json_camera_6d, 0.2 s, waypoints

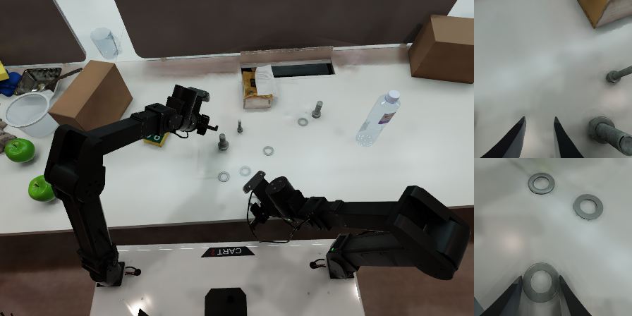R 57 129 871, -48 -1 88, 67 -65 36, 36. L -121 -113 940, 23 -8 97, 93 30 -19, 27. Camera 832, -2 -50 -87
{"right": {"position": [0.057, 0.129, 0.871], "rotation": [-0.567, -0.759, -0.320, 0.668, -0.651, 0.360], "gripper": 0.036}, "left": {"position": [-0.121, -0.113, 0.940], "rotation": [0.279, -0.950, -0.142, 0.933, 0.304, -0.195], "gripper": 0.027}}

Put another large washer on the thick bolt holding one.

{"right": {"position": [0.057, 0.127, 0.868], "rotation": [-0.566, -0.760, -0.319, 0.668, -0.650, 0.362], "gripper": 0.000}, "left": {"position": [-0.185, -0.114, 0.942], "rotation": [0.204, -0.961, -0.189, 0.960, 0.234, -0.152], "gripper": 0.027}}
